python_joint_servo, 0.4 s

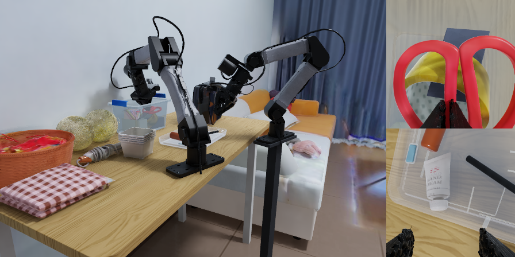R joints 48 55 39 -40 -10 23, 148 -22 122, 24 52 -82, 50 -79 -35, 51. L joints -9 130 117 -62 21 57, 485 96 101, 18 -39 -90, -93 -37 -3, 6. Camera -598 780 349, 72 -64 -26, -67 -75 0
right.servo_j([0.840, 0.955, 0.680, -0.705, -0.175, 0.404])
right.gripper.move(0.051)
left.servo_j([-0.149, 2.262, 2.036, -1.082, 0.366, 0.992])
left.gripper.move(0.006)

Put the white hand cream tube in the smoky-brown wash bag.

right.servo_j([0.881, 0.980, 0.568, -0.564, -0.225, 0.402])
right.gripper.move(0.050)
left.servo_j([-0.148, 2.257, 2.032, -1.075, 0.373, 0.991])
left.gripper.move(0.000)
